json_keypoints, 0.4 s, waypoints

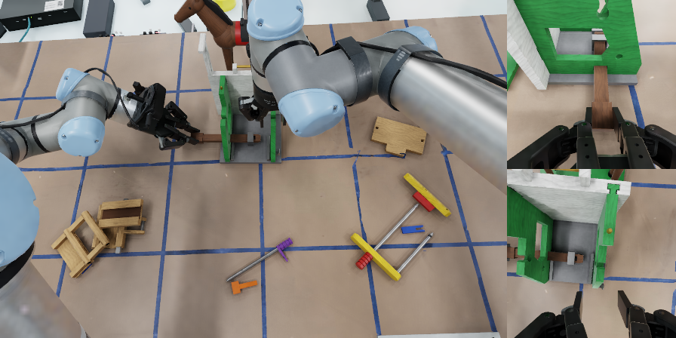R 565 -38 170, 9 1 -100, 6 -100 0, 45. L 610 170 40, -3 -71 -71, -100 3 1, 26. Camera 175 -20 791, 40 4 -91, -2 -100 -5
{"right": {"points": [554.8, -38.8, 289.7, 563.4, -5.7, 170.1, 567.6, -70.4, 170.1]}, "left": {"points": [613.7, 255.1, 124.7, 587.1, 171.0, 40.1, 633.2, 169.6, 39.5]}}

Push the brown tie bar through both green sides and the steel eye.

{"right": {"points": [554.9, -38.8, 289.4, 563.4, -5.5, 169.9, 567.6, -70.6, 169.9]}, "left": {"points": [611.4, 247.3, 122.7, 598.3, 162.5, 38.2, 618.6, 161.9, 38.1]}}
